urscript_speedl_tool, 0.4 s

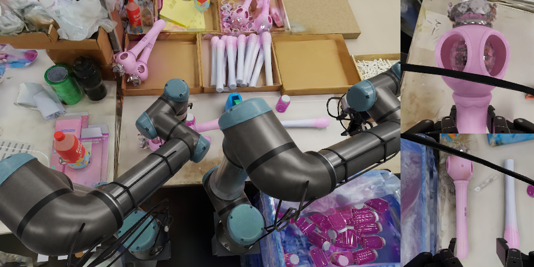R 546 896 472, -8 100 -1, -6 1 100, 59. L -67 1008 484, -6 100 0, -29 -2 96, 41. Camera 1146, 3 90 44, 100 -3 0

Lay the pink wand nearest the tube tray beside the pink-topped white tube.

speedl(in_tool([0.000, 0.000, 0.000, 0.00, 0.00, 0.00]), a=5) # right
rq_move(85) # right
speedl(in_tool([0.058, -0.084, 0.070, 0.01, 0.03, 0.27]), a=5) # left
rq_move(255) # left
